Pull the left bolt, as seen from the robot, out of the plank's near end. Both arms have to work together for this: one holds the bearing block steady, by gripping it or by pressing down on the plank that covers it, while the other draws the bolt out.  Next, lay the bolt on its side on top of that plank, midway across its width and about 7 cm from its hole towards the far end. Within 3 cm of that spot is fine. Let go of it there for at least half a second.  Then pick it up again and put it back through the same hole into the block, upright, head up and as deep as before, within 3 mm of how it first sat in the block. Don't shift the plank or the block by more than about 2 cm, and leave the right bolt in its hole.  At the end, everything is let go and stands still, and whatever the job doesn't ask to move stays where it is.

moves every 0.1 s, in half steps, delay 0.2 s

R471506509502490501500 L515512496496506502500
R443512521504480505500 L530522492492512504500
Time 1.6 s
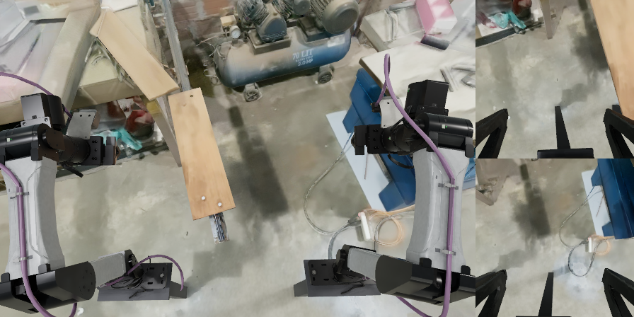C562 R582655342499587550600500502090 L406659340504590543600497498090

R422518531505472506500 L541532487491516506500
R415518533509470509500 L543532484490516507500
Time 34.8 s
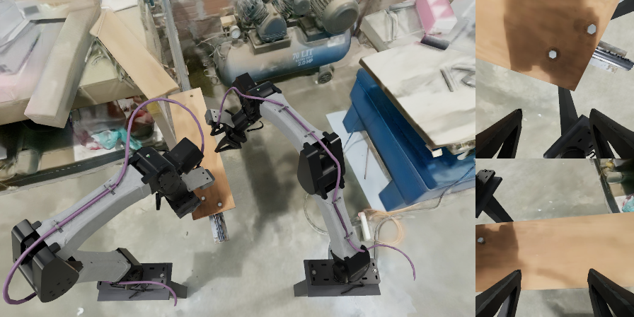C562 R478690365425562476477509597062 L458690318509600505558499419063

R480402493514492532500 L521492522512502484500
R480406493514492532500 L517492517509502487500
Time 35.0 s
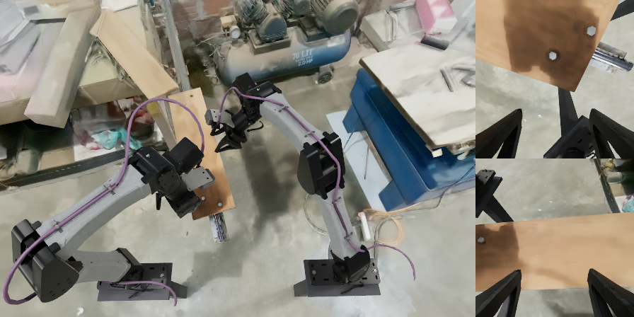C562 R478690365425562476477509597062 L459690318510599505558498419063

R481408492514492532500 L514494512507502490500
R481410492514490532500 L512496511505500493500
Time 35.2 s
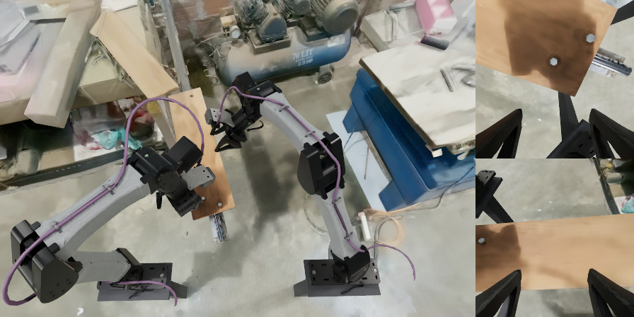C562 R478689365425562477477509597062 L460690319513599507558498418063

R481410492514490532500 L510496510505500493500
R481408492514492532500 L509496509505500493500
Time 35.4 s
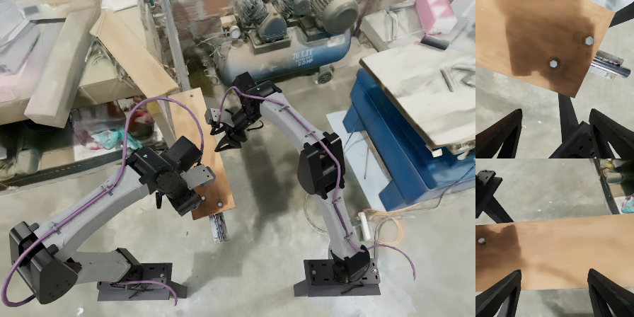C562 R478689365425562477477509597062 L460689319514599507557498418063

R481408492514492532500 L509498509503500495500
R481408492514492532500 L507496510505500496500
R481406492514490532500 L506498509505500496500
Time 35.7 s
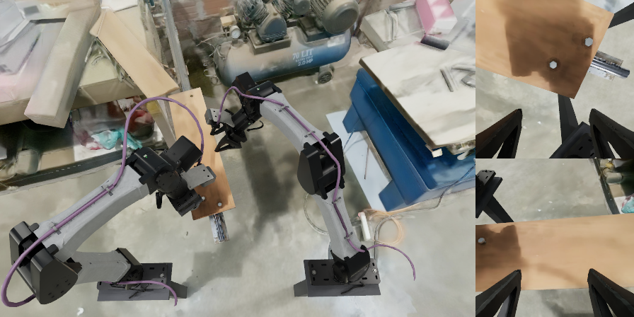C562 R478690365425562476477509597062 L460689320514599507557498418063

R481404492514490532500 L506498509505500496500
R483408493512492531500 L506498509505500496500
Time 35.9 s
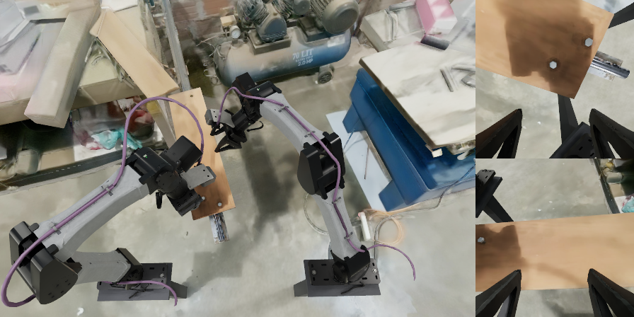C562 R478690365425562476477509597062 L460689320514599507557498418063

R483410493514492529500 L507498507505500496500
R483410493514492529500 L506498509505500496500
